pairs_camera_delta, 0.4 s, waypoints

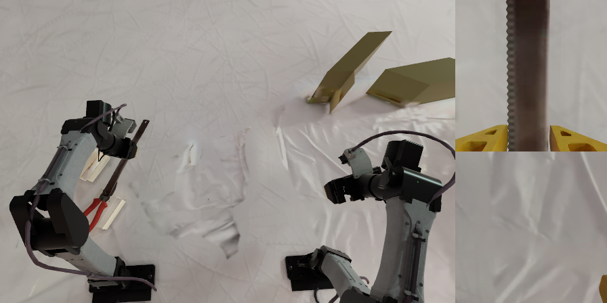R 338 92 704, -10 9 99, 95 -28 13, 93. L -346 -1 857, 8 22 97, 97 19 -12, 25. Camera 886, 0 -39 -92

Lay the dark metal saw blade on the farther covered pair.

R: grip=+1 | L: position x=-58 y=-11 z=-36 rotation rx=+6.9 ry=+4.8 rz=+6.3 grip=-21
